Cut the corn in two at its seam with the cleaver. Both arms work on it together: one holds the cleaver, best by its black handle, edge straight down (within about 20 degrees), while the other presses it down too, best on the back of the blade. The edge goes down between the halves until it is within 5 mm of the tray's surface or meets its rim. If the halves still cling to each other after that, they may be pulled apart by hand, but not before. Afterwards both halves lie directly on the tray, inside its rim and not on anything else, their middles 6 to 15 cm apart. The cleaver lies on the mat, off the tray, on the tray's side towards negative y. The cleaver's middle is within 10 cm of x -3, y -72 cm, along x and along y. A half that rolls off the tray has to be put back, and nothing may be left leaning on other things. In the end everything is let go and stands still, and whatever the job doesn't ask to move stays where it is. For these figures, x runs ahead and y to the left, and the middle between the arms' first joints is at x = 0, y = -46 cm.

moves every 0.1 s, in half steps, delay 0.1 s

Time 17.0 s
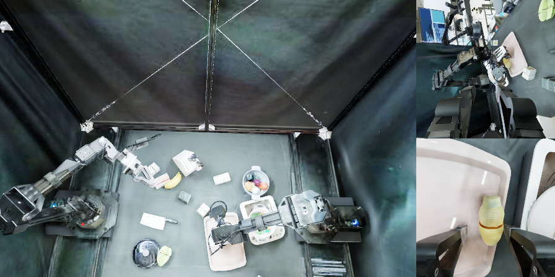C564 R540807285537592512412539473050 L464739320579537450469593520031

R510504501500498496475
R506504502500498498486
R504504502500498498490
R504504502500498498490
R506504502500498498490
R504498502500502498490
R504492500
R498488496500522498490
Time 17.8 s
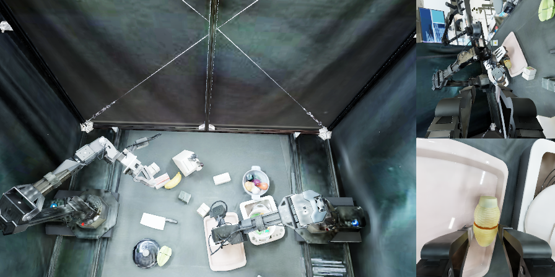C564 R541807285539591512412541474034 L464739320579537450469593520031

R489486489500538500490
R475486486500562502490
R471492486500578500490
R469498485498584498490
R469502483498586500490
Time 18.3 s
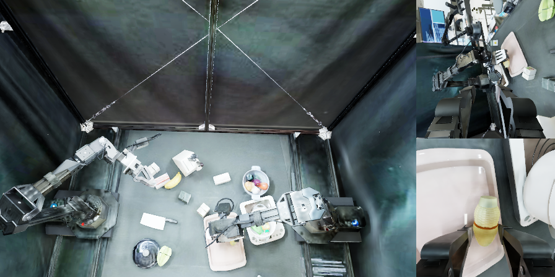C564 R538805283540591497409541511034 L464739320579537450469593520031

R471506484498580500490
R473508486498572500490
R485512489496552500490
R493516493498536498490
R498514496498518498490
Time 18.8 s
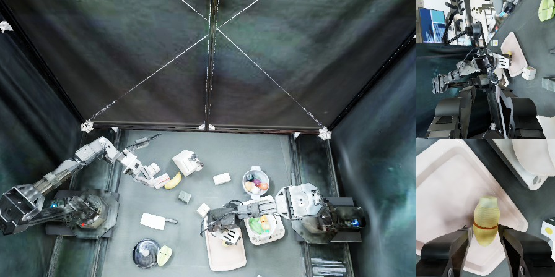C564 R532806280532592477427540555034 L464739320579537450469593520031

R502512498498508498490
R504510500
R508510501
R506508499
R506508501
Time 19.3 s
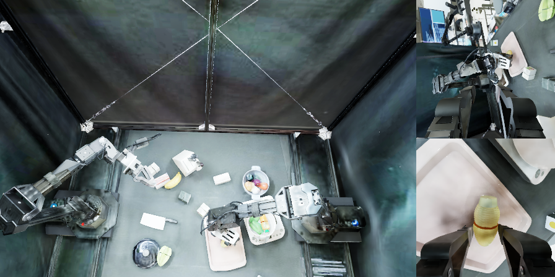C564 R531807280531592475429540558034 L464739320579537450469593520031

R506508501
R504504502
hold
hold
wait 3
R502502500500500500516
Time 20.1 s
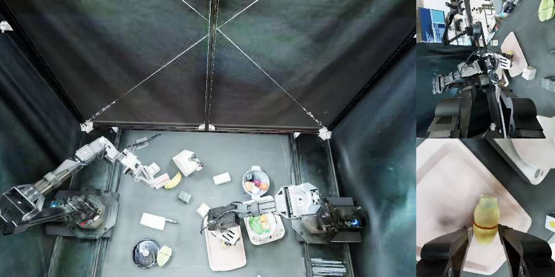C564 R532807280531591474431541559034 L464739320579537450469593520031

R502502500500500500516
R500500500500500500511
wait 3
R494488503
R489476507
R483468511
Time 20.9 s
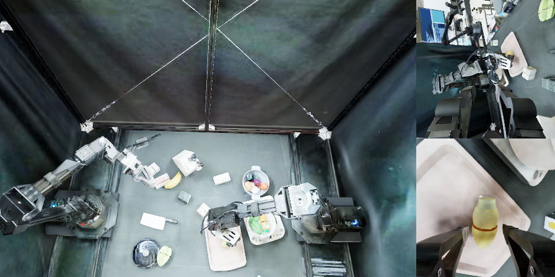C564 R533807280533591474431542559048 L464739320579537450469593520031

R475458510
R462438517499500506500
R450422522501500506500
R433412530511470517500
R421412535520442528500
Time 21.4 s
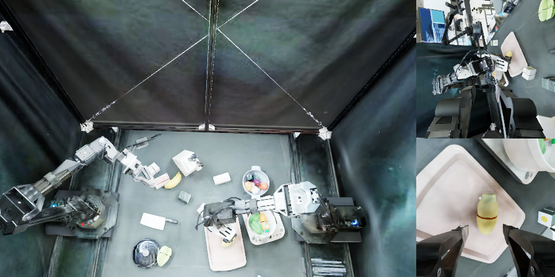C564 R528798284534591476430542558049 L464739320579537450469593520031

R411426535529416537495
R403436530535402541495
R395450531538398543500
R387460533538398543500
R381474532538396545500
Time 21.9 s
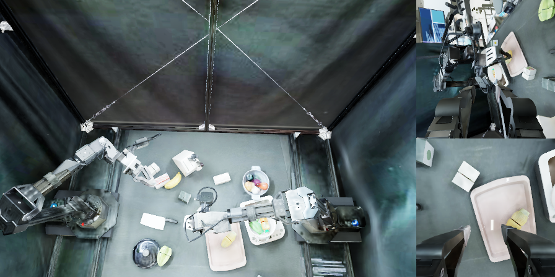C564 R509787292514598513401513505044 L464739320579537450469593520031

R379484532538396545500
R383500528538396545500
R390512525538396545500
R398524517536394547500
R404528516536394547500
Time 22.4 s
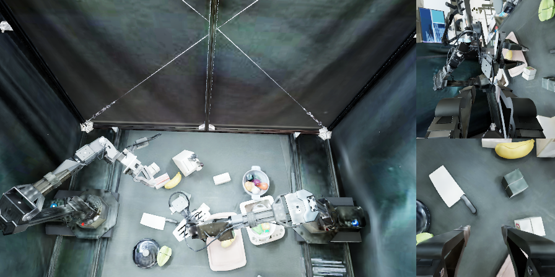C564 R486793299465588531428496431044 L464739320579537450469593520031

R420532517529414541500
R433540512523430534500
R453540508514458519500
R470530497507478511500
R480506494501492506500
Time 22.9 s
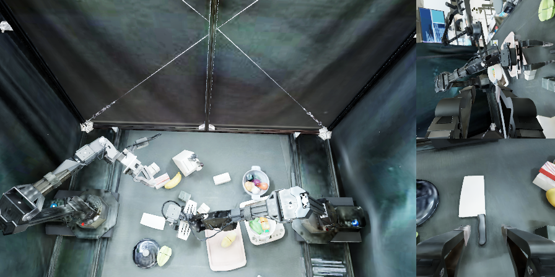C564 R473805303434573519473500404044 L464739320579537450469593520031

R487490493501496506500
R487480493499496506500
R484476495499496506500
R487476493499496506500
R486476495499498506500
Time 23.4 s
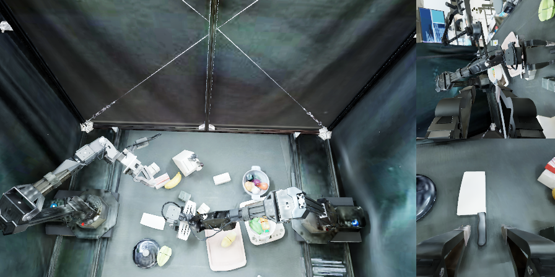C564 R473808303434573518475500403044 L464739320579537450469593520031

R486476495499498506500
R488480495
R492484497
R494486499
R496486500
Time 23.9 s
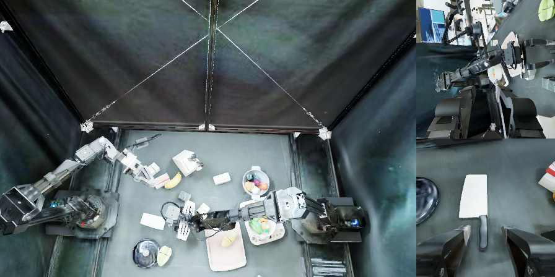C564 R472807302433572517475500403044 L464739320579537450469593520031

R496488500
R498494498
hold
hold
hold
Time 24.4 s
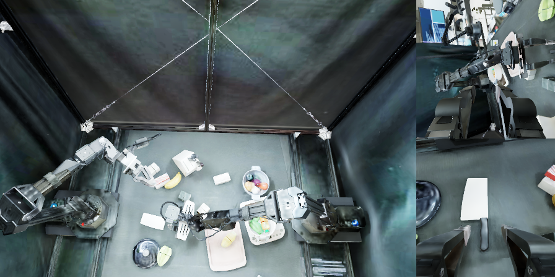C564 R471805302432571517475500403044 L464739320579537450469593520031

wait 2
R504508496
R505510492
R505512492
R509520493
R511526493
R510526495
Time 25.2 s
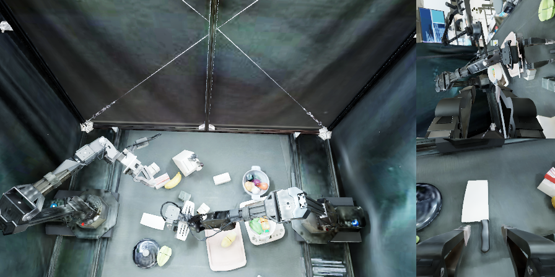C564 R471804302431570517475499403044 L464739320579537450469593520031

R515536493
R517540493
R516540495501500494500
R517544493501498492500
R516542495501498492500
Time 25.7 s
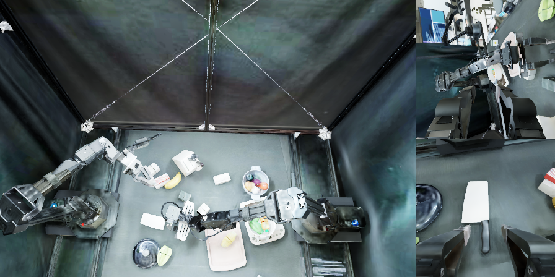C564 R470805302430569517475499403044 L464739320579537450469593520031

R516546497501500492500
R516546495501500492500
R516546495501498492500
R516546495501498494500
R515544493501498494500
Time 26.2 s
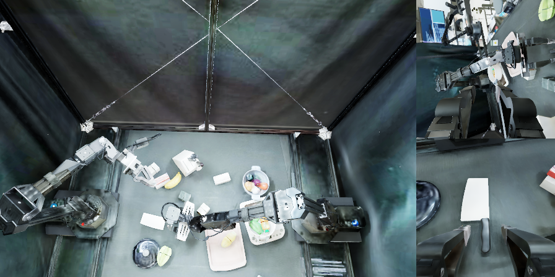C564 R470807302430569517475499403044 L464739320579537450469593520031

R516546495501498492500
R516546495501500492500
R516546497501500492500
R514542497501500494500
R514544497501500494500
